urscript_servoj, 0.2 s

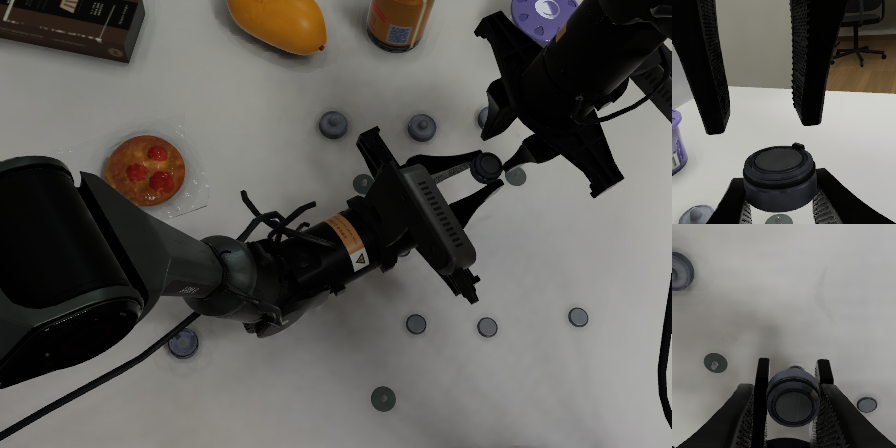R joints 10 100 -67 7 58 66, 321 -218 140, 1 13 -99, -85 -52 -8, 26. L joints -59 143 -73 1 -62 5, 310 -203 98, 52 -85 -5, -85 -52 -6, 25. Camera 3 -6 708, 39 -10 -92, -1 -99 10
servoj([0.1704, 1.7409, -1.1637, 0.1292, 1.0106, 1.1581]) # right
rq_move(189) # right
servoj([-1.0306, 2.4995, -1.2779, 0.0206, -1.0899, 0.0802]) # left
rq_move(190) # left

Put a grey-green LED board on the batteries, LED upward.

servoj([0.1032, 1.8195, -1.2004, 0.0370, 0.9589, 1.0541]) # right
rq_move(191) # right
rq_move(241) # left
